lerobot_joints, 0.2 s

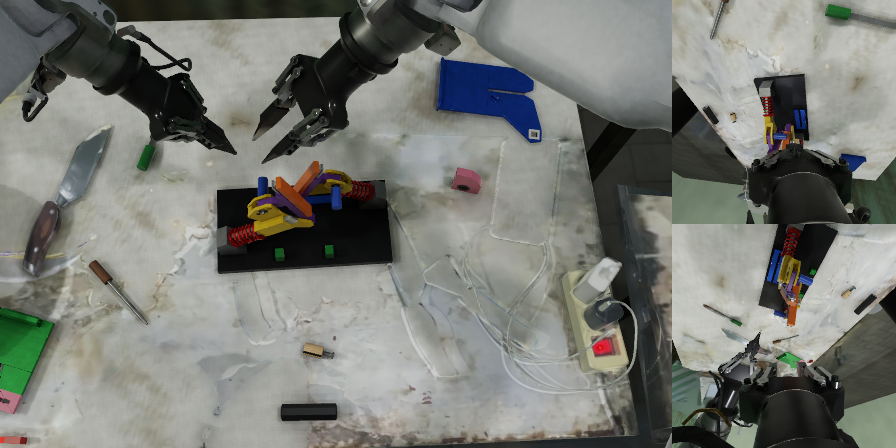R joints 48 63 -89 75 -112 2 64, 492 58 271, -22 65 -73, -93 -36 -3, 30. L joints 133 64 -64 -60 97 9 -72, 540 110 171, -21 -61 -77, 98 -14 -16, 0. Camera 119 -7 996, 35 -2 -94, -5 -100 0
{"right_j1.pos": 47.7, "right_j2.pos": 62.7, "right_j3.pos": -88.7, "right_j4.pos": 75.3, "right_j5.pos": -112.0, "right_j6.pos": 2.0, "right_j7.pos": 64.0, "right_grip.pos": 34, "left_j1.pos": 132.8, "left_j2.pos": 64.1, "left_j3.pos": -63.9, "left_j4.pos": -59.9, "left_j5.pos": 97.0, "left_j6.pos": 9.1, "left_j7.pos": -71.8, "left_grip.pos": 0}

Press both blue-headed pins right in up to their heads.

{"right_j1.pos": 47.7, "right_j2.pos": 62.7, "right_j3.pos": -88.7, "right_j4.pos": 75.3, "right_j5.pos": -112.0, "right_j6.pos": 2.0, "right_j7.pos": 64.0, "right_grip.pos": 35, "left_j1.pos": 133.6, "left_j2.pos": 64.9, "left_j3.pos": -63.9, "left_j4.pos": -61.1, "left_j5.pos": 97.1, "left_j6.pos": 9.1, "left_j7.pos": -69.9, "left_grip.pos": 0}
